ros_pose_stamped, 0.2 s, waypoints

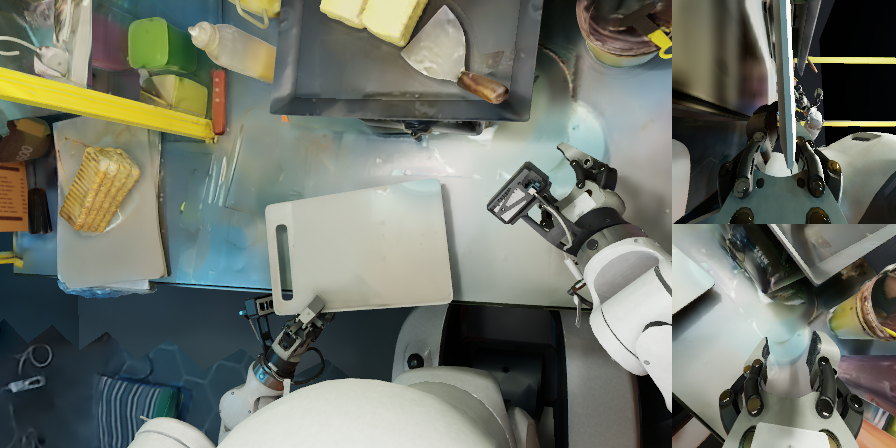R 369 -153 117, 67 42 -61, 68 -68 27, 55. L 157 228 63, 81 -59 -1, 3 2 100, 8. Camera 304 -200 865, -1 44 -90, -1 -90 -44
right_pose: {position: {x: 0.3692, y: -0.1532, z: 0.1174}, orientation: {x: -0.806, y: -0.394, z: -0.439, w: 0.048}}
right_gripper: {position: 0.0550}
left_pose: {position: {x: 0.1570, y: 0.2276, z: 0.0627}, orientation: {x: 0.629, y: 0.331, z: 0.308, w: 0.632}}
left_gripper: {position: 0.0076}

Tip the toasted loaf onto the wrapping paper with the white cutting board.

right_pose: {position: {x: 0.3689, y: -0.1538, z: 0.1176}, orientation: {x: -0.806, y: -0.396, z: -0.437, w: 0.048}}
right_gripper: {position: 0.0562}
left_pose: {position: {x: 0.1486, y: 0.1922, z: 0.0507}, orientation: {x: 0.625, y: 0.339, z: 0.302, w: 0.635}}
left_gripper: {position: 0.0000}
